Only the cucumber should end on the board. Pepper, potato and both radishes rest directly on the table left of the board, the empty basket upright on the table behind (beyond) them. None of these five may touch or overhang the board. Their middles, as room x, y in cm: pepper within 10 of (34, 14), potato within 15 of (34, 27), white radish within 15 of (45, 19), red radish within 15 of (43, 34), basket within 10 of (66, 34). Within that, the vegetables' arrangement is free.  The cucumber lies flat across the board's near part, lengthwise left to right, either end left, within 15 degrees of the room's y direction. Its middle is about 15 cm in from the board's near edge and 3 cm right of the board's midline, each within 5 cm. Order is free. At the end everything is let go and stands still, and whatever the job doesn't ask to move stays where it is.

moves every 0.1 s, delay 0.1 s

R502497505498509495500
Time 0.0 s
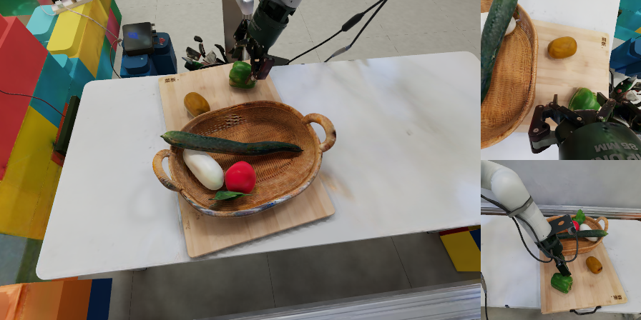C564 R495614379458591498458483589089e597484409

R504494510496519491500
R502493510495524489500
R502494509496524489500
R501495509496524488500
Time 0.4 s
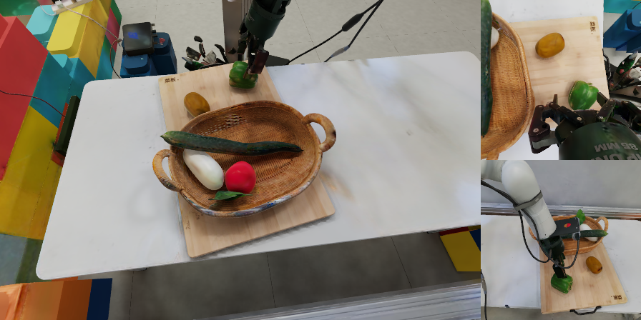C564 R497611382471596503482492598089e592484407

R501496509495524488500
R501496509495524488500
R502495509496524488500
R502494510496522489500
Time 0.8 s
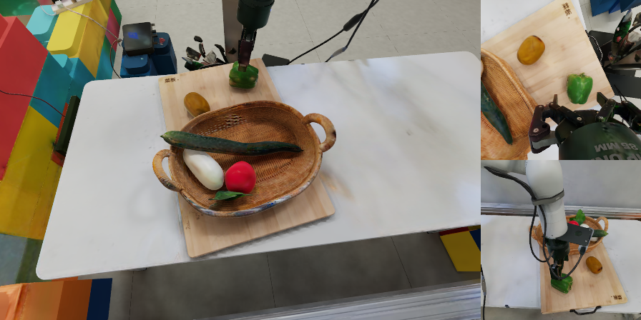C564 R499609385489599503517499599089e580484406

R502494511496520490500
R501497507498511494500
R499499502499503498500
hold
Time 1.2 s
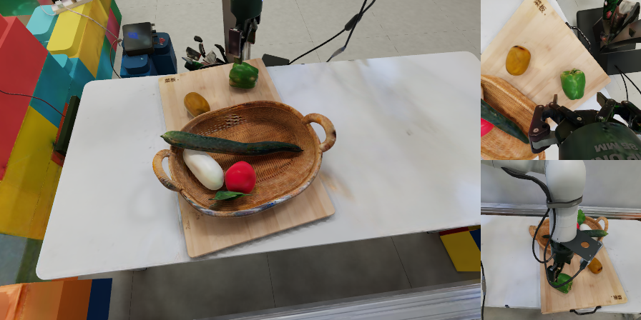C564 R499607388500600501538499593089e571483407

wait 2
R498509501500498500500
R496518502500496500500
R498528503500495500500
R499532502500494500500
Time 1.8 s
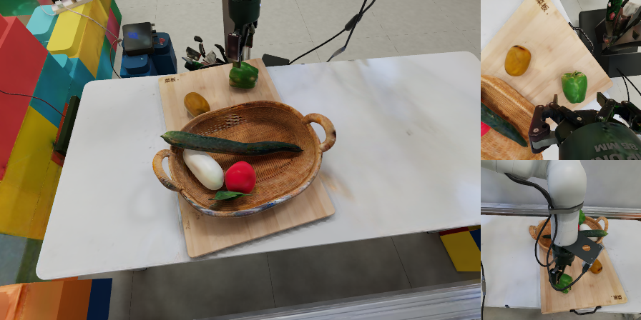C564 R498612388500600500534500594089e569484406

R501528502501496499500
R501523501
R501520501
R501520501
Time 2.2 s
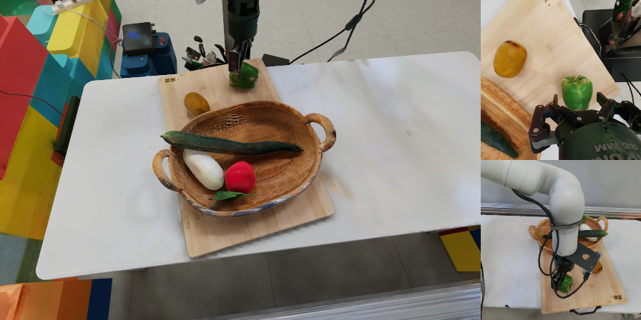C564 R497622389500600500530500595089e565486404

R501518501
R502517501
R502510501500500500460
R502504501500500500460
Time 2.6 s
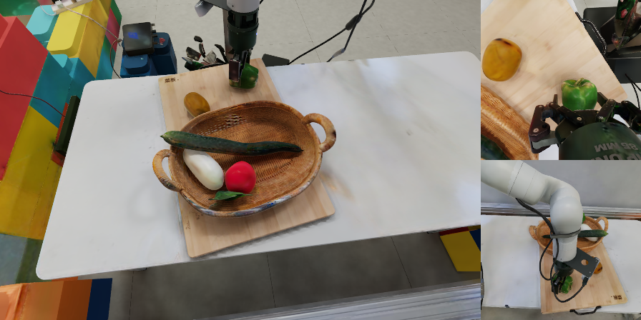C564 R497628389500600501530500595083e563487402

R501501500500500500460
R501501500500500500460
R501501500500500500460
R501501500500500500460
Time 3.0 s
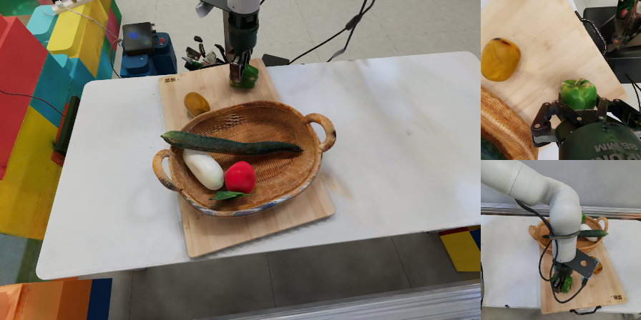C564 R497628389500600500530500595070e563487402

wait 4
R503490500
R505478501
R522471504
R540471507
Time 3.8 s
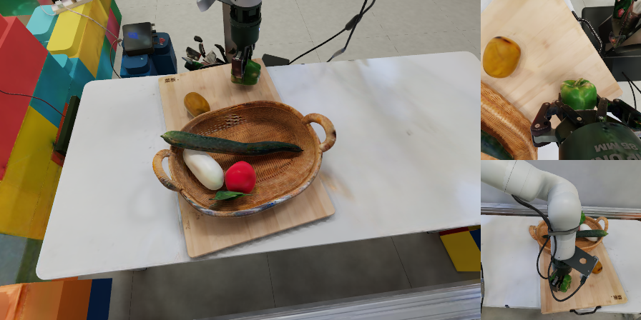C564 R500624390500600501530499595070e568486404

R557480511
R562490512
R566501514
R564507514
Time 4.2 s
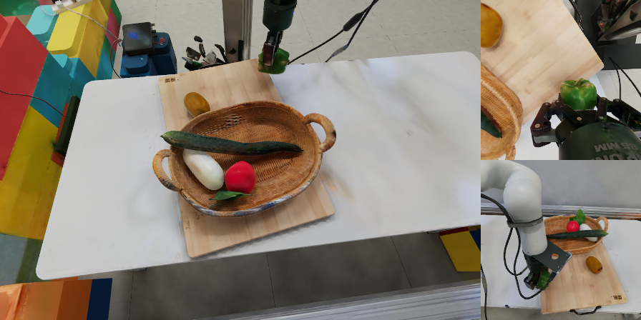C564 R522618395500600501530499595070e589482410

R553518512
R541527510
R523527507
R511522504
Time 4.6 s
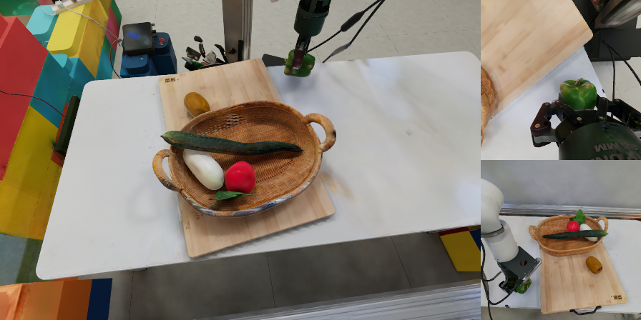C564 R542626399500600500530500595070e606484414

R503517501
R503514502
R501508502
R501503502
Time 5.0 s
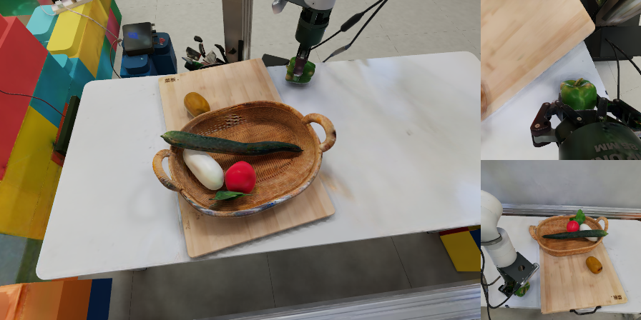C564 R543632400499600500530500595070e605485411

hold
hold
hold
R501500500500500500520
R501500500500500500520
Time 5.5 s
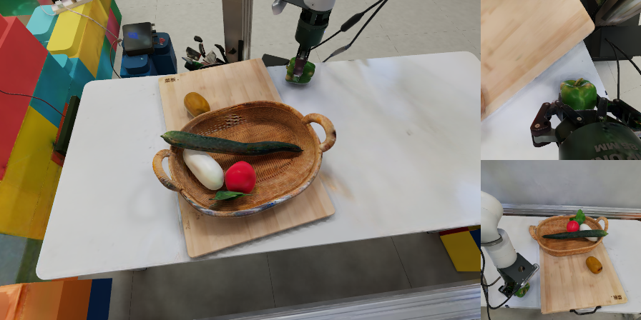C564 R543633400500600500530500595070e605485411

R500500500500500500516
hold
hold
hold
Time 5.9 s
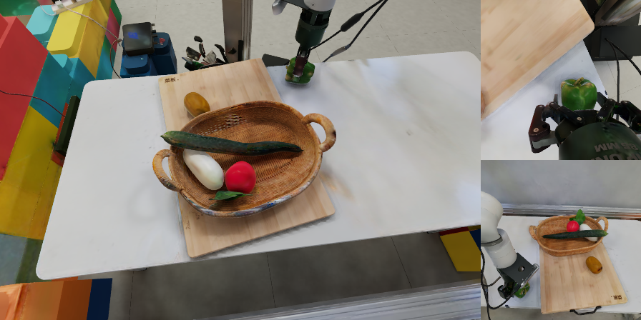C564 R544633400500600500530500595088e605485411

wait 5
R499489499
R499478499
R484466491500501500500
R471460484
R455466476499505501500
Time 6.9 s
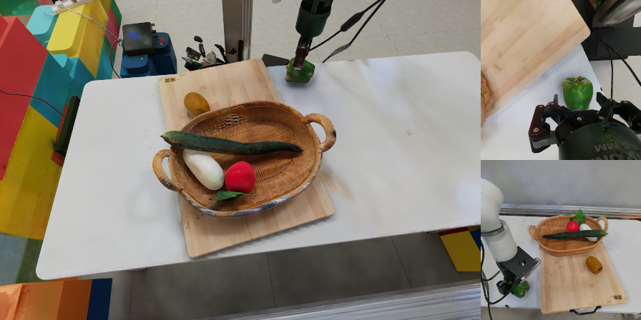C564 R540623399501600501531498595088e605484413

R448475473499509501500
R443485473500511500500
R442490473500512499500
R441495473501513499500
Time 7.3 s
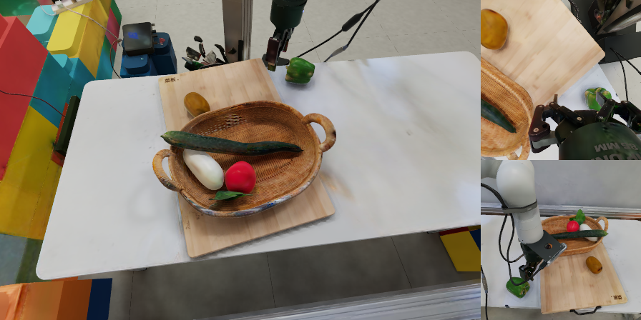C564 R520612387499600500543500590088e591484407

R441497473501513499500
R441500473501513499500
R441502474501513500500
R441502473501512500500
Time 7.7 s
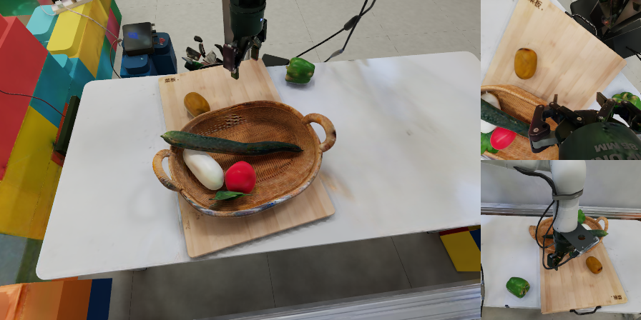C564 R496610374500600500560500580088e569491397

R441502473500512499500
R444503476500510499500
R448503479501508500500
R463504486501505500500
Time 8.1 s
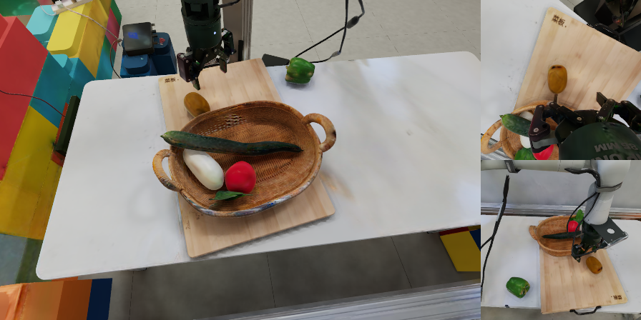C564 R474609362501600500572500569088e549500392

R474504491
R487503497
R495502500
hold
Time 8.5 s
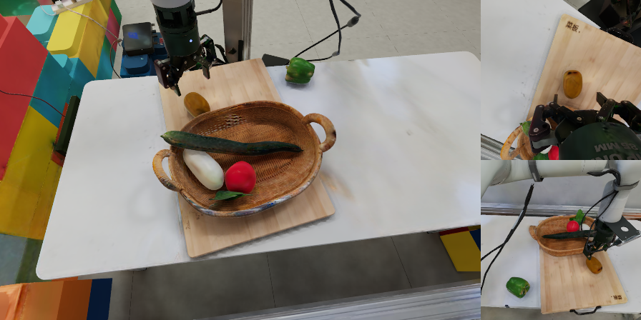C564 R466609359500600500574500567088e538507390

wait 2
R499512500500503500500
R497524500500505500500
R498531501501504500500
R500531501501503500500
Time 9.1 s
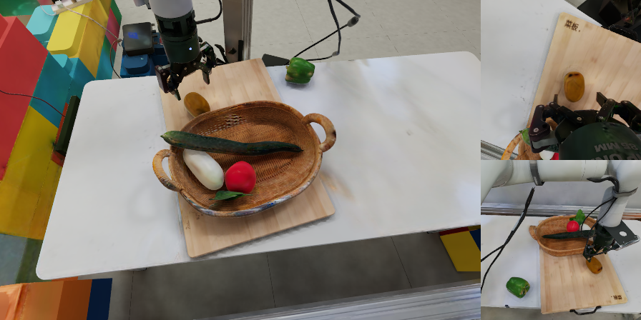C564 R464615359500600500577500564088e538509389

R501528501
R502525501
R501522500
R501520500
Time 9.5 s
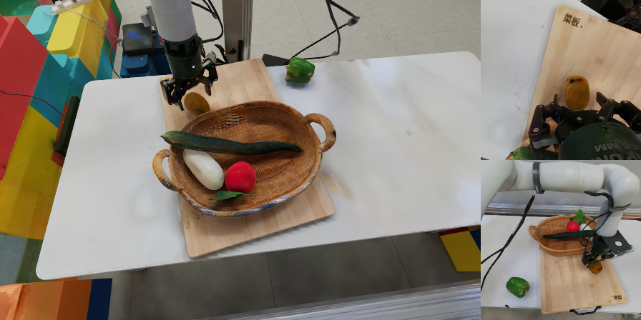C564 R464626359500600500578500562088e538512386

R501512500500500499460
R501505500500500499460
R500501499500500500460
R500500499500500500460
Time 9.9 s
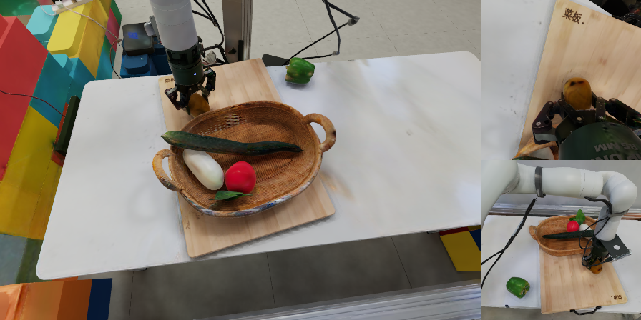C564 R465630359501600501578499562058e537514385

R500501500500500500460
R500501500500500500460
R500501500500500500460
hold
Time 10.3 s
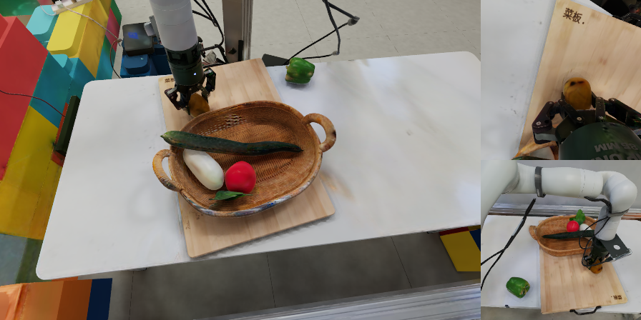C564 R464630359501600500578499562058e537514385

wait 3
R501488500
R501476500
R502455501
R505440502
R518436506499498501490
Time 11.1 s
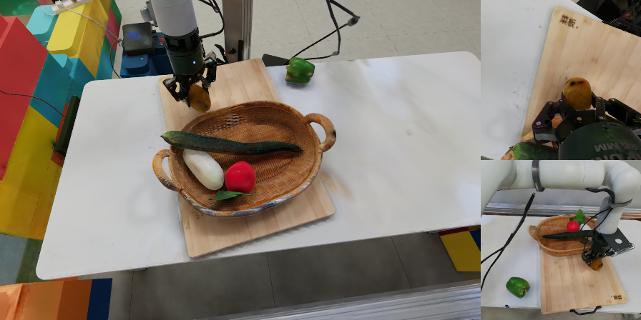C564 R466619360502600501578498562055e539510388

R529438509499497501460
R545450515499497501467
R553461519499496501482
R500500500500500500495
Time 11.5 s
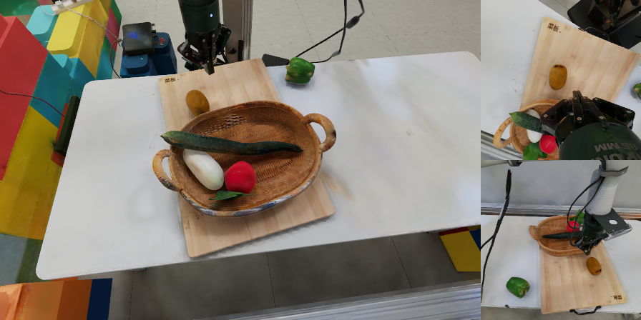C564 R480599366501600501576498565003e550498394

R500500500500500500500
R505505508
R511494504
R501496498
